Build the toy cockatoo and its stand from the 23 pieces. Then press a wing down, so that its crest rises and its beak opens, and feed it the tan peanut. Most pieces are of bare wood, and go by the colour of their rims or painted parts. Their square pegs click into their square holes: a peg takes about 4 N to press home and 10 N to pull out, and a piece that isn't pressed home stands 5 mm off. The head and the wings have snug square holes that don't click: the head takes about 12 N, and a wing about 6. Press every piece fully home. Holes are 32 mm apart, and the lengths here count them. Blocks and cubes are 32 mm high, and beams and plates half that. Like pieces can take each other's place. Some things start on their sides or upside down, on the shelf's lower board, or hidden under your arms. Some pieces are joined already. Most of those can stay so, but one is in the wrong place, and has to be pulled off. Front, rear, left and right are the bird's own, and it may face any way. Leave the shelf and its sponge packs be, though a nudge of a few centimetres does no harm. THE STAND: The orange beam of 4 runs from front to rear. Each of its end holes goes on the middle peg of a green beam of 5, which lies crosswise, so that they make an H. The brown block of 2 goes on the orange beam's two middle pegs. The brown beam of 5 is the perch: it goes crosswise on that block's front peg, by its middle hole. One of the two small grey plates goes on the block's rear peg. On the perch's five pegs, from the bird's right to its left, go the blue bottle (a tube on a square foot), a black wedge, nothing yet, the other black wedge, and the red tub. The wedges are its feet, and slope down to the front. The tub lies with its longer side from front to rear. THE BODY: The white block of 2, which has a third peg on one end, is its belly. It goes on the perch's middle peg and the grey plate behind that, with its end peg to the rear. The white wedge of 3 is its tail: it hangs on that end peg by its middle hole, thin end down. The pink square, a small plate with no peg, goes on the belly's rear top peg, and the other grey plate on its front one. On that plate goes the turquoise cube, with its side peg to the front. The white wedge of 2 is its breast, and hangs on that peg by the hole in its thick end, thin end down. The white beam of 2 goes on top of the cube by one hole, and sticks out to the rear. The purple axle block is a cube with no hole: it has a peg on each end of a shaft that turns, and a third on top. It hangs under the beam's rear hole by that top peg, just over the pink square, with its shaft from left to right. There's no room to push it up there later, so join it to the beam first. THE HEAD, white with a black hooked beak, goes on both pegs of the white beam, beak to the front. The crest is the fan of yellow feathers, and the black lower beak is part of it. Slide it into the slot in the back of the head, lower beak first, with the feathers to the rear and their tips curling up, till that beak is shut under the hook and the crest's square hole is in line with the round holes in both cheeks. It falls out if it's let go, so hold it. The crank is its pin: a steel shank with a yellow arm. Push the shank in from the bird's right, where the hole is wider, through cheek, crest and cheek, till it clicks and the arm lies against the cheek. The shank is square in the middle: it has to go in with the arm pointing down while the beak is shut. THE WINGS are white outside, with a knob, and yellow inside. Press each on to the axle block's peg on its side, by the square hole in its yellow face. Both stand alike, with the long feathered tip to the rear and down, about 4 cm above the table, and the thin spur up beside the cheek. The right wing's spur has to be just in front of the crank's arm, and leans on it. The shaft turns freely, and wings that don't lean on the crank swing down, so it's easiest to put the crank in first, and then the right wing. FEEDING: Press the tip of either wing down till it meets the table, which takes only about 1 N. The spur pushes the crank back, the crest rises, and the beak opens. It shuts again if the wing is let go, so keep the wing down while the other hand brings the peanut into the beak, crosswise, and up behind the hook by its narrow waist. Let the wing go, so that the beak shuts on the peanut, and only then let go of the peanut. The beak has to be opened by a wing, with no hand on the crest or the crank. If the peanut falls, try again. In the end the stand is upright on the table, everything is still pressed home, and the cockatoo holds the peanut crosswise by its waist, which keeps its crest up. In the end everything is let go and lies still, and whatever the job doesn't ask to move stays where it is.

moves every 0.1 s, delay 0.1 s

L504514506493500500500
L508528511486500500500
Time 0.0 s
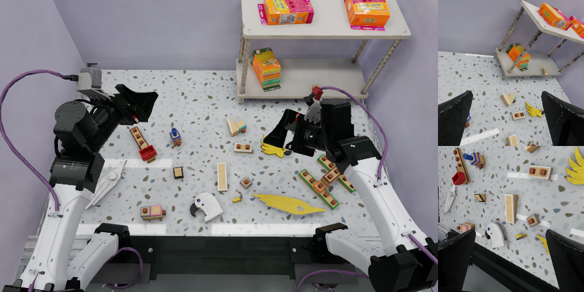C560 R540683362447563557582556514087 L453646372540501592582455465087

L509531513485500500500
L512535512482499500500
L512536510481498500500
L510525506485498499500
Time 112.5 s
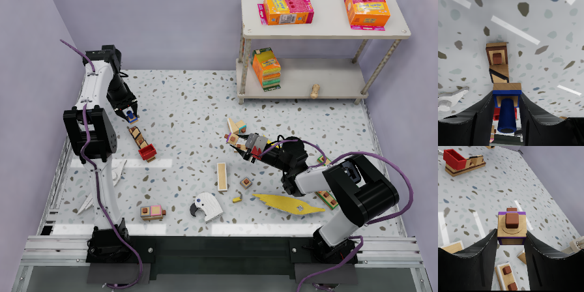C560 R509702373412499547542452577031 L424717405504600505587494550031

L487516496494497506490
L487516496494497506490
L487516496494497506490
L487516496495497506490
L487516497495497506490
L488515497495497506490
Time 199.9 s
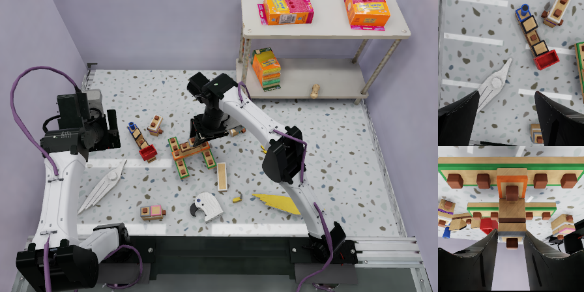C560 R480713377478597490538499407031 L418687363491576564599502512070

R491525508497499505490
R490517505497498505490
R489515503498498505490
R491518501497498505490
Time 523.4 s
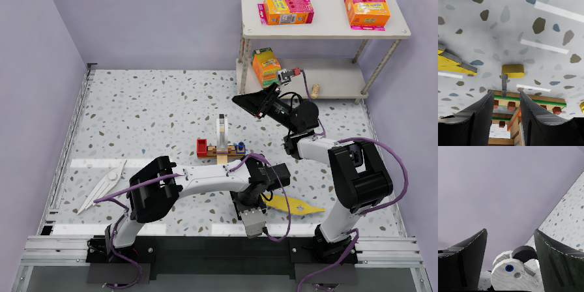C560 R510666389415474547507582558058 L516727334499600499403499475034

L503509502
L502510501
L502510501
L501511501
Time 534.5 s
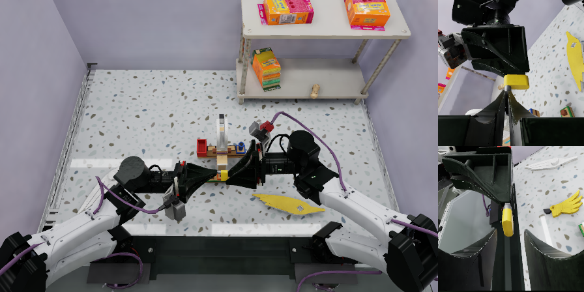C560 R503680332400510502507551586033 L497679332600494496503587451006

R497484505504501503500
R497484504504501503500
R497484504504500503500
R497485503504500503500
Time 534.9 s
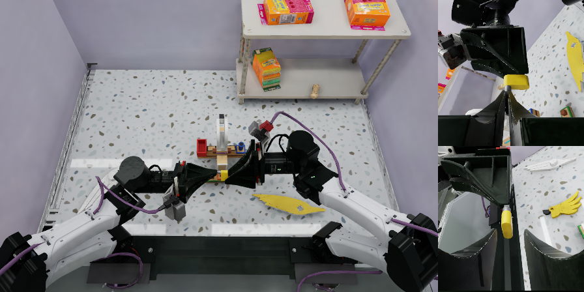C560 R503680333401510503507551586033 L497679332600494496503587451006

R498485503504500503500
R498485503504500503500
R498485503504500503500
R498485503504500503500
R498485503504500503500
R498485503504500503500
R498485503504500503500
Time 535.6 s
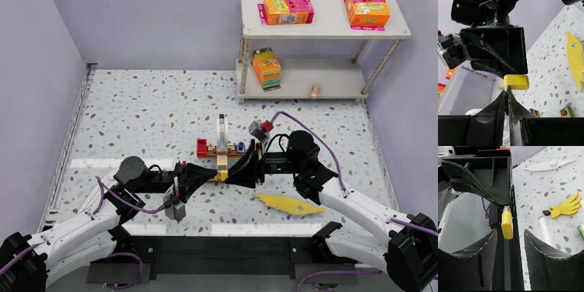C560 R503680333400509503507551586033 L497679332600494496503587451006

R498487503504500502500
R498489502503500502500
R499490502503500502500
R499490502
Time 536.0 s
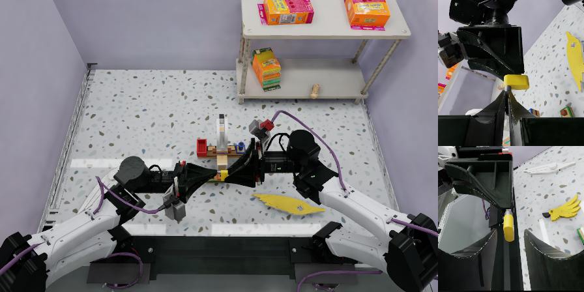C560 R503678333400508503507550587033 L497679332600494496503587451006

R499491502
R499491502
R499491502
R499491502
R499491502
R499491501
R499493501
R500497500
hold
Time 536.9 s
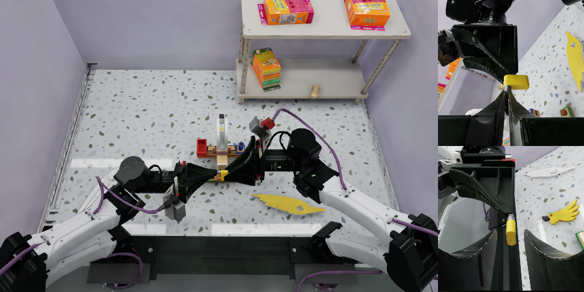C560 R502676334400507503506548587033 L497679332600494496503587451006

hold
R500499500500500500467
R500499500500500500467
R500499500500500500478
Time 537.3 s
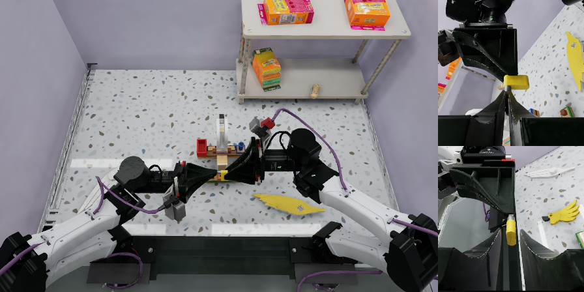C560 R502676334400507503506548587016 L497679332600494497503587451006

R500499500500500500490
R500500500500500500490
R500500500500500500490
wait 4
L501500500501501500518
L501500500501501500518
L501500500501501500516
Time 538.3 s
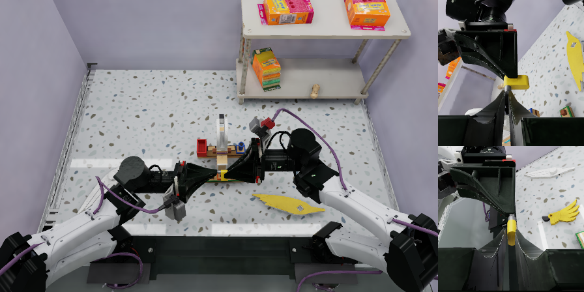C560 R502676334400507503506548588010 L497679332600494497503587451014

hold
hold
hold
hold
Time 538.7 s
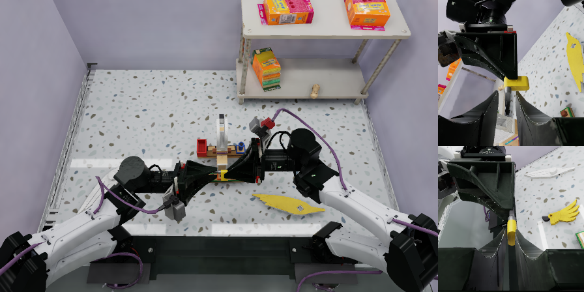C560 R502676334400507503506548588010 L497679332600494496503587451023

L490501501
L481501501
L481501501
L481505496
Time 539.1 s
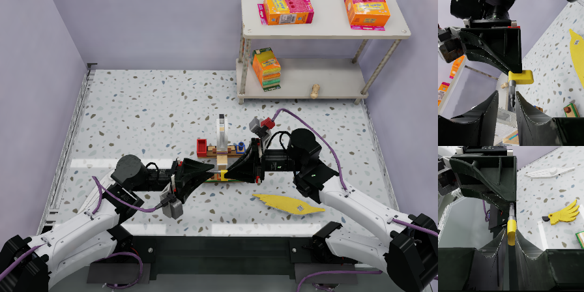C560 R502676334400506503506548588010 L494677333600493497505588453023

R500503499 L483511494496502502500
R501505499 L482514496495501503500
R501505499 L484515495495501503500
R501505498 L487519495493501503500
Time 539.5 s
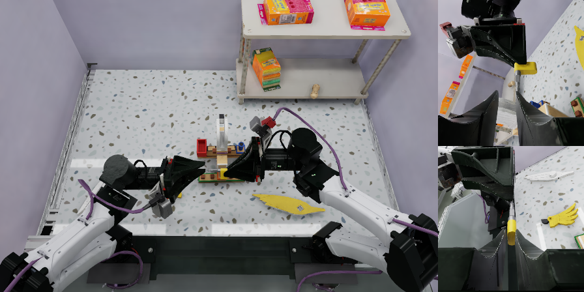C560 R502675334400505504506547588010 L489674334600492497506590458023

R501505498 L490523495491502504500
R501505498 L490525496490502504500
R501505498 L490522496490501503500
R501505499 L491521495490501503500
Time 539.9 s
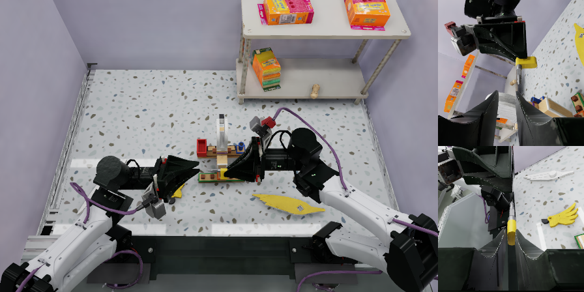C560 R502675334400506504506547588010 L485675334600492497506591458023

R501504499 L494519495491501503500
R501504499 L497517496492501502500
R500503499 L499518497491501502500
R500503499 L499518498491500502500
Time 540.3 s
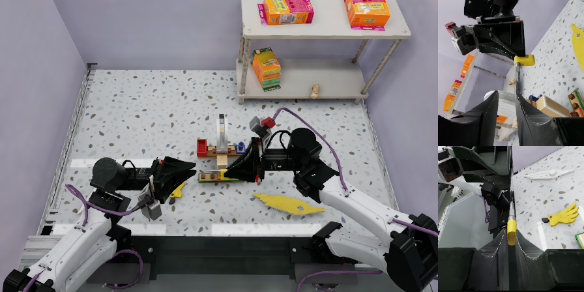C560 R502675334400506504506548588010 L484675333600493496505591458023

R500503499 L499518499492500502500
R500503499 L499518499492500502500
R501503499 L499518500492499502500
R500503499 L499518499492499502500
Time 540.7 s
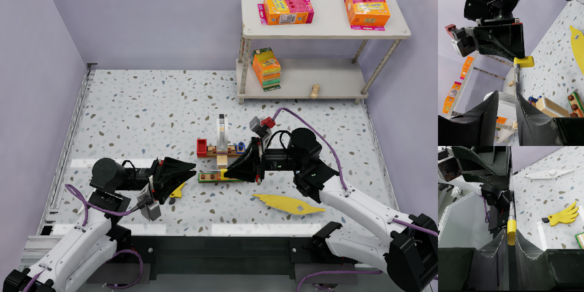C560 R502675334400506504506548588010 L484675332600492495505591458023

R500503499 L499518499492499502500
R500503499 L499519500491499502500
R500503499 L499519500491499503500
R500503499 L499519500491499502500
R500503499 L499518500492499502500
R500503499 L499519501492499503500
R500503499 L499518500492499502500
R501503499 L499518500492499502500
R501502499 L499518500492499502500
R501502500 L499518500492499502500
R501502500 L499517500492499502500
L499518500492499502500
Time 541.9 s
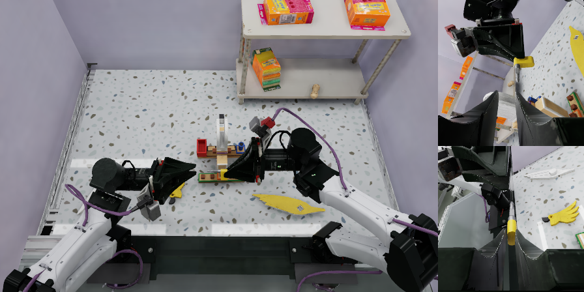C560 R502676334400506503506548588010 L484675332600493494504591458023

L499517500492499502500
L499517500492499502500
L499517500492499502500
L499517500492499502500
L499518500492499502500
L499516500493499502500
L500511501494499502500
L500507501496499501500
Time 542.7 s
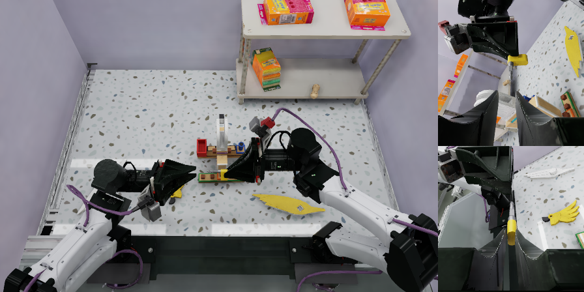C560 R502676334400507503506548587010 L484678332600493495503589455023

L500507502496499501500
L500506501496499501500
L500506501497499501500
R501485503502500500490 L500498505492498502540
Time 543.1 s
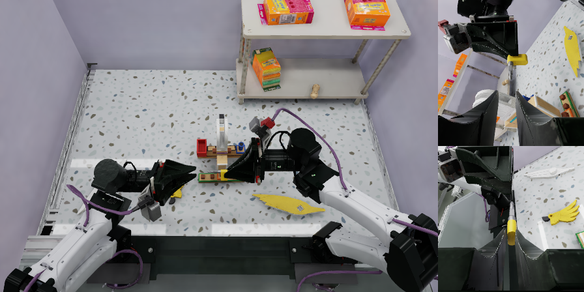C560 R502676334400507503506548587010 L484678332600494495503589454023

R502471505 L501492510486496503540
R502459507504499500490 L501486514484495503537
R506450516509498502490 L501483517482493503509
R510454523513497502490 L501491519480493504506
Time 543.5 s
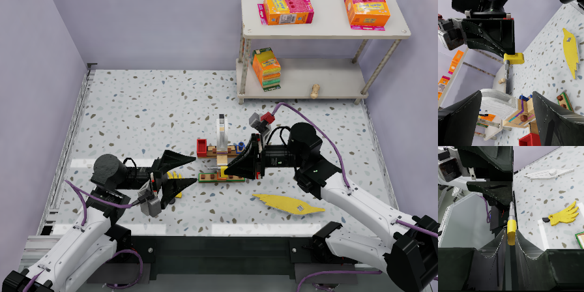C560 R502671335400508504507548588010 L484675333600495496502586448067

R512465525513497501490 L501500520478492504500
R514477529514496500490 L500503520477492504500
R517484530515494500490 L500503519477491504500
R519487531517494500490 L499500518479492504500
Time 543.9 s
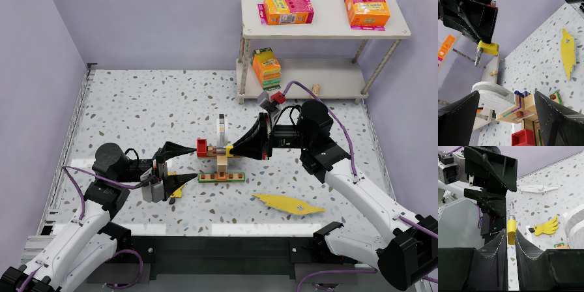C560 R506661345400506505507537593010 L484674337600498502502575434070

R521492532518494501490 L500499518480492504500
R522496530519493501490 L499501518479492504500
R522498528519493502490 L499503516480492504500
R523502528520493502490 L499503516480491503500
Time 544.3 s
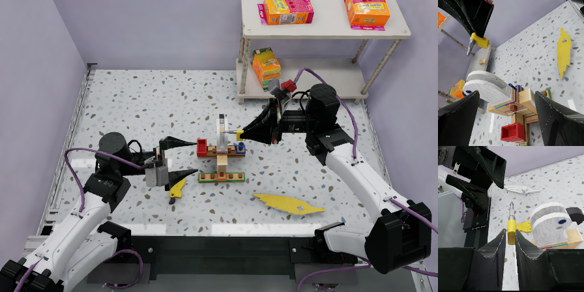C560 R514662356400506505506525597010 L485674342600503507504562421070

R523505526521493503490 L499503515480491503500
R522506524521493503490 L499501514481492503500
R518513523520493503490 L498502516479491504500
R515520520519493502490 L498504517477490504500
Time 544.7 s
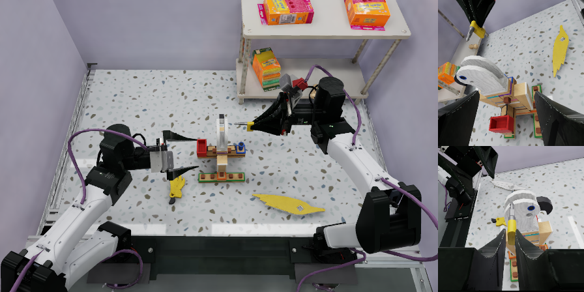C560 R521667365400504503504513599010 L485676346599508513508546412070

R507524514516494502490 L497506518475489505500
R501527509512495501490 L497508517473488505500
R495524503509496501490 L496509516473488505500
R491519502507497501490 L495510515473487505500
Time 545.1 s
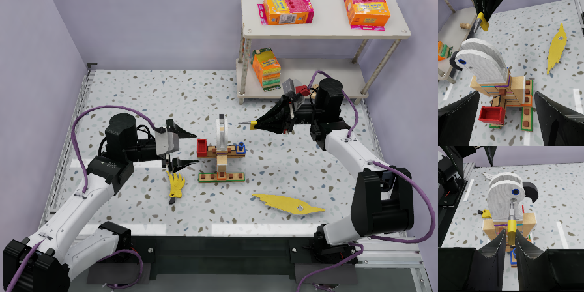C560 R524675370400503501501501600010 L484678350597516519514526404070

R491512501505498501490 L495510515473487506500
R489508500504498501490 L495511514473487506500
R490504500 L494510513473487506500
R492503501 L494511512474487506500
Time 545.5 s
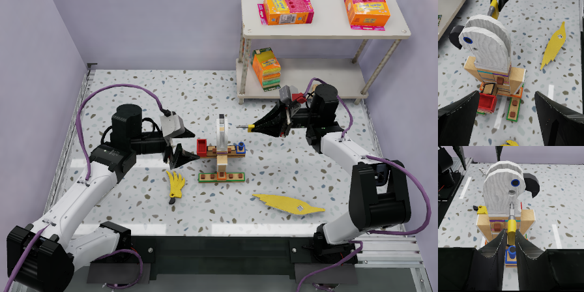C560 R522680370400502499499496600010 L484682354593527524524502403070

R494502501 L493512510474486506500
R495502501 L493511510475486506500
R496503501 L493512509475486506500
R496503501497501500490 L492511509475486506500
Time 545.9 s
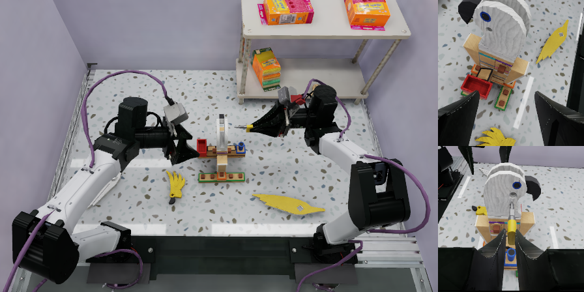C560 R521680370400502498498493600010 L482686357588539527536480409070

R496504501497501500490 L492511508475485507500
R497503501497501500490 L492511507476485507500
R498502501 L491511505476485508500
R498501501 L491511505476485508500
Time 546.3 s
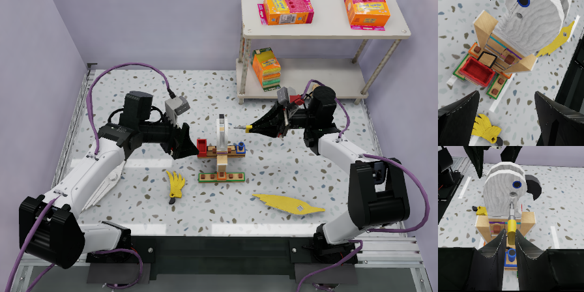C560 R521680370400501498498494600010 L481690360582551527549462422070

R498501501 L490512504476484508500
R498501501 L490512504477484509500
R498502501 L489512502477484509500
R498502501 L489511502477484509500
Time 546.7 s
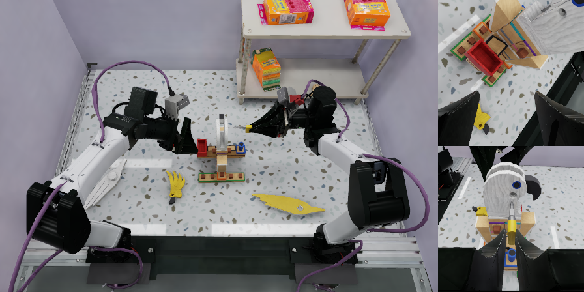C560 R521680370400501498498494600010 L479694362573563524563451440070

R498502501 L489511501477484510500
R498502501 L488512500478484510500
R498502501 L488512499478484511500
R498502501 L487512498478483511500
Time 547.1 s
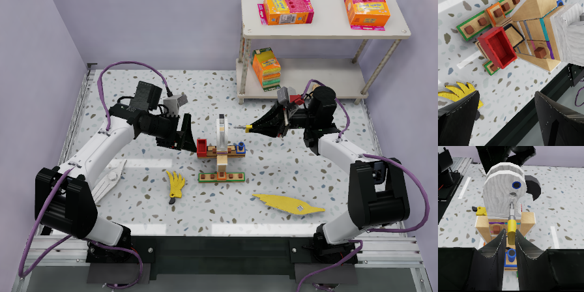C560 R521680370400501498498494600010 L477698363564574519575446461070

L487512498478483512500
L486512498479483512500
L486512496479483513500
L485512496479483514500
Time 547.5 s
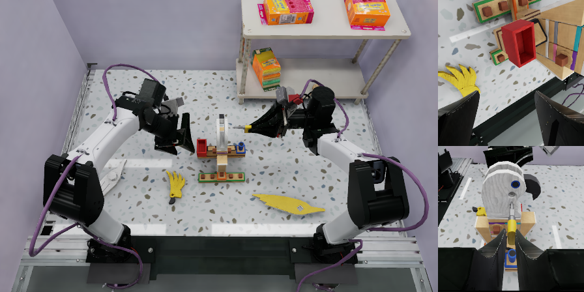C560 R520681370400502499499496600010 L474703363553584512584449484070

L485511495479484514500
L485510495480484514500
L485510493481485514500
L485510492482485514500
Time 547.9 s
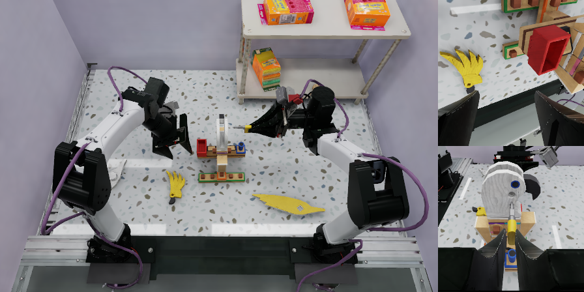C560 R520681371400502499499496600010 L471707363542591503591458506070

L484511491482485516500
L483513491481485517500
L482516491480484518500
L481518490480484519500
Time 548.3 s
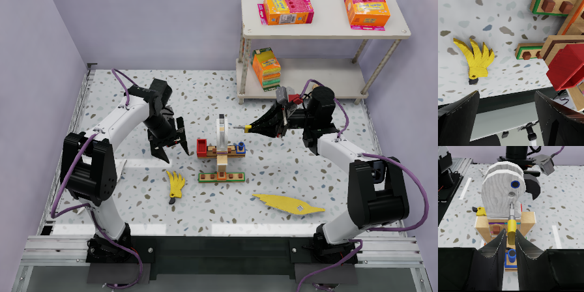C560 R520681371400502499499496600010 L468712363530595493593472524070

L482521489482486518500
L483522489484488517500
L487515491489491512500
L490514491492494509500
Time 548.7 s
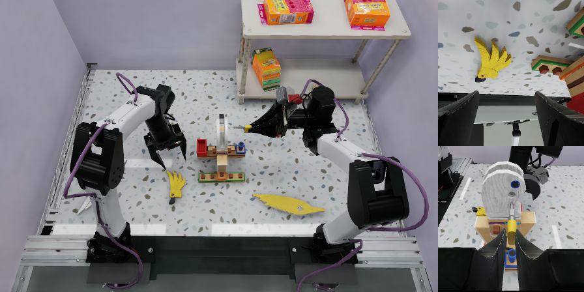C560 R520681371400502499499496600010 L465720362518597481592491539070

L492513491494496507500
L493515490494497506500
L494517490494498505500
L495516490494499505500
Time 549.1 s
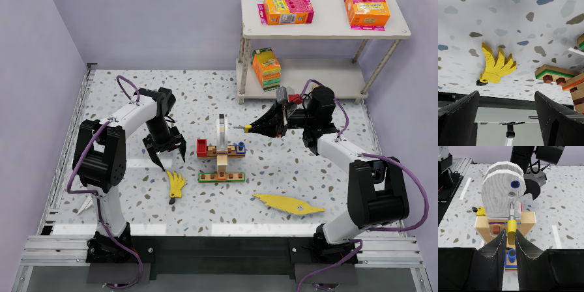C560 R520681371400502499499496600010 L463723362514597479590496544070

L495514491495500504500
L495511492496500504500
L496511491496500503500
L496511491496500503500
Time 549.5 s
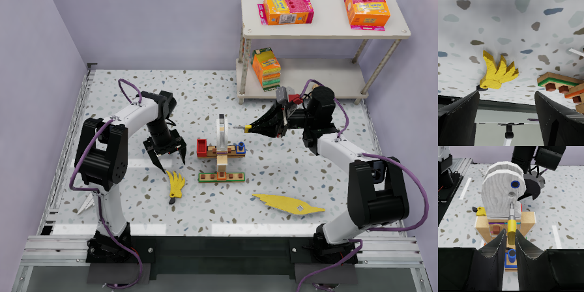C560 R520681371400502499499496600010 L463727361513597478590497545070

L496510490496501503500
L496509490496501503500
L497506491496501503500
L496505491496501503500
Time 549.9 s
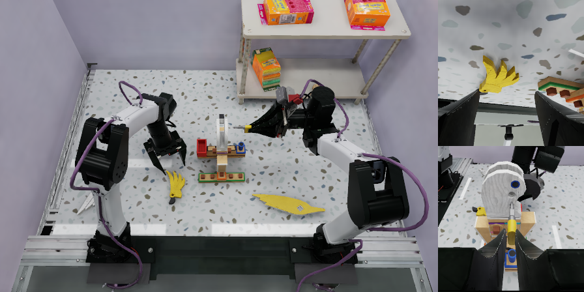C560 R520681371400502499499496600010 L463728361513597479589497545070

L496504491496501503500
L496504491496501503500
L496503490496501503500
L496503490495501503500
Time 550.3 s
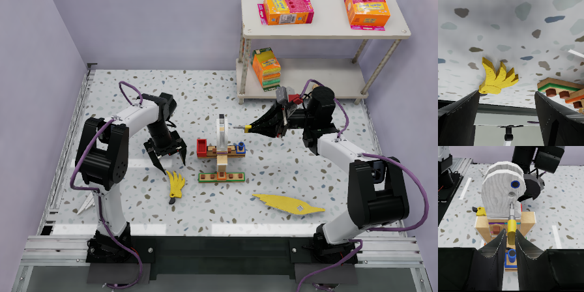C560 R520681371400502499499496600010 L463729362514597479589497545070

L496503490495501503500
L496503490495501503500
L496503490495501503500
L496502490496501503500
L496502490496501503500
L496501490496501503500
L496501491496500502500
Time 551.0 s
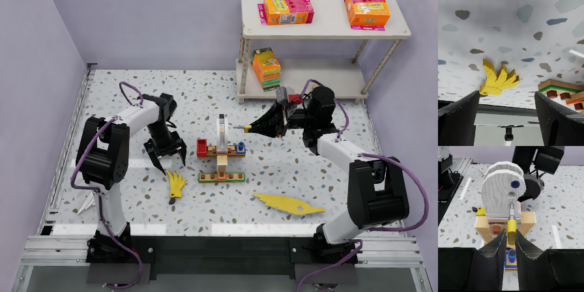C560 R520681371400502499499496600010 L463729361513597478589498545070

L496501491496500502500
L496501491496500502500
L497501491496501502500
L497501491496501502500
L497500491496501502500
L497500491496500502500
L497500491496500502500
L497500491496501502500
L497500491496501502500
L497500491496501502500
L497501491496500502500
L497500491496501502500
L496507489496500502500
L496513488496500503500
L497514488496500503500
L499514493
L500512497
L500512497
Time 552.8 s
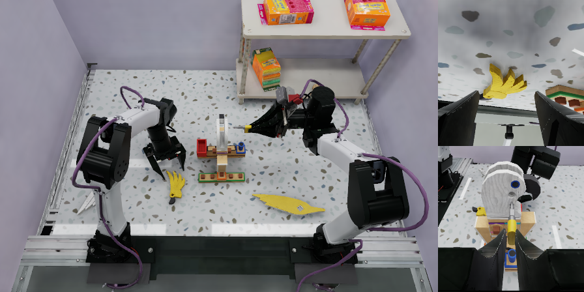C560 R520681371400502499499496600010 L462733359511596475589501545070

L500511497
L501511496
L501511496
L501511496
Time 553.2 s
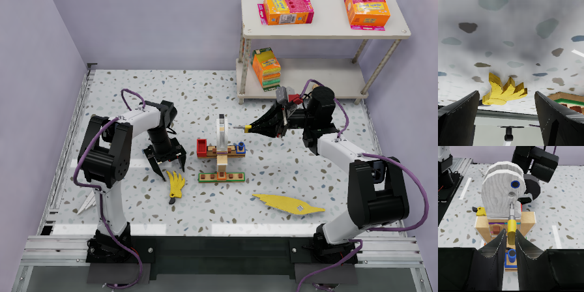C560 R520681371400502499499496600010 L462736359511596476589501546070

L501509496
L501506496
L501504496
L501502496
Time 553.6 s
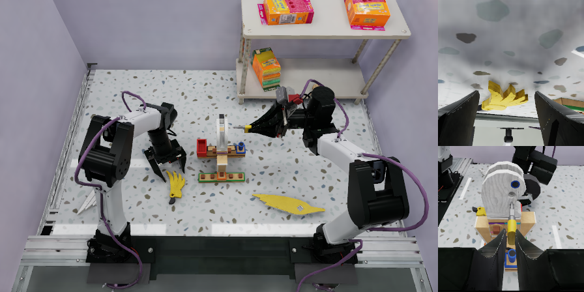C560 R520681371400502499499496600010 L462738358511596476589501546070

L501502496
L501502496
L501502496
L501502496
L501502495
L501502496
L501502496
L500501496
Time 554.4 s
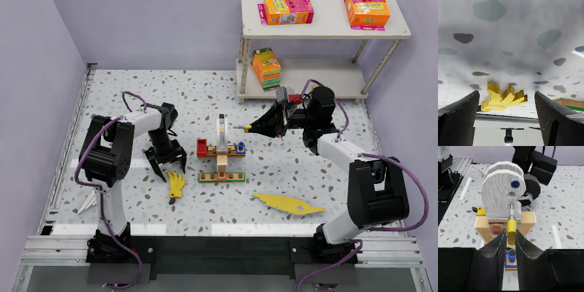C560 R520681371400502499499496600010 L462738358511596476589501546070

L500501496
L500501496
L500501497
L500501496
L500501497
L500501497
L500500498
L500500498
L500500498
L500500498
L500500498
L500500498
L500500498
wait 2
L500500499500500500460
L500500499500500500460
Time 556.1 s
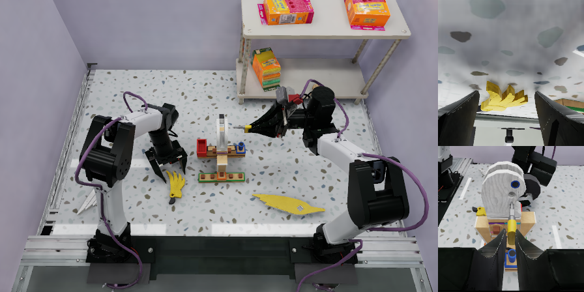C560 R520681371400502499499496600010 L462738358511596475589501545065

L500500498500500500460
L500500499500500500460
L500500499500500500460
L500500499500500500460
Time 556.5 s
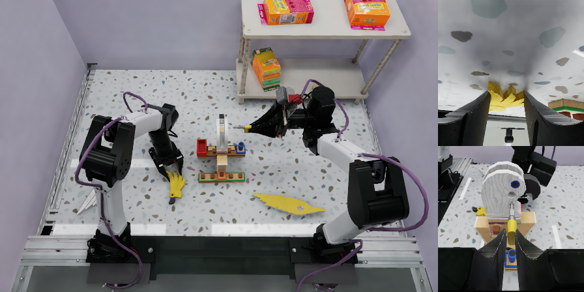C560 R520681371400502499499496600010 L462738358511596475589502545043

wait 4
L500489500
L500478500
L501457500501501499490
L503436501502503498490
L509420505508508495490
